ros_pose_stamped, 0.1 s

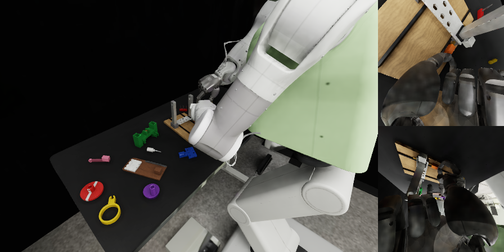R 424 -79 116, 21 28 -94, -50 -79 -35, 27, tips -45 -78 197, -43 -112 197, -24 -79 96, -4 -83 91, 16 -88 80. L 413 -45 22, 80 -12 -59, -18 -98 -4, 0, tips -36 91 188, -39 95 189, -25 76 99, -5 79 94, 14 82 85. Camera -67 610 564, 53 -62 -57, -76 -65 0
right_pose: {position: {x: 0.4243, y: -0.0786, z: 0.1163}, orientation: {x: -0.944, y: 0.276, z: -0.060, w: 0.168}}
right_gripper: {position: 0.0268}
right_thumb: {thumb_x: -0.0453, thumb_y: -0.0781, thumb_z: 0.1967}
right_index: {index_x: -0.0431, index_y: -0.1120, index_z: 0.1972}
right_middle: {middle_x: -0.0239, middle_y: -0.0786, middle_z: 0.0961}
right_ring: {ring_x: -0.0043, ring_y: -0.0827, ring_z: 0.0907}
right_little: {little_x: 0.0163, little_y: -0.0883, little_z: 0.0796}
left_pose: {position: {x: 0.4128, y: -0.0452, z: 0.0217}, orientation: {x: 0.886, y: -0.092, z: 0.453, w: 0.023}}
left_gripper: {position: 0.0000}
left_thumb: {thumb_x: -0.0361, thumb_y: 0.0909, thumb_z: 0.1880}
left_index: {index_x: -0.0386, index_y: 0.0952, index_z: 0.1886}
left_middle: {middle_x: -0.0248, middle_y: 0.0763, middle_z: 0.0994}
left_ring: {ring_x: -0.0047, ring_y: 0.0787, ring_z: 0.0942}
left_little: {little_x: 0.0141, little_y: 0.0822, little_z: 0.0845}

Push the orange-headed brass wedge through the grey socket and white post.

right_pose: {position: {x: 0.4243, y: -0.0783, z: 0.1164}, orientation: {x: -0.944, y: 0.276, z: -0.061, w: 0.168}}
right_gripper: {position: 0.0296}
right_thumb: {thumb_x: -0.0451, thumb_y: -0.0785, thumb_z: 0.1966}
right_index: {index_x: -0.0429, index_y: -0.1113, index_z: 0.1969}
left_pose: {position: {x: 0.4163, y: -0.0451, z: 0.0217}, orientation: {x: 0.886, y: -0.092, z: 0.453, w: 0.022}}
left_thumb: {thumb_x: -0.0366, thumb_y: 0.0901, thumb_z: 0.1885}
left_index: {index_x: -0.0385, index_y: 0.0947, index_z: 0.1882}
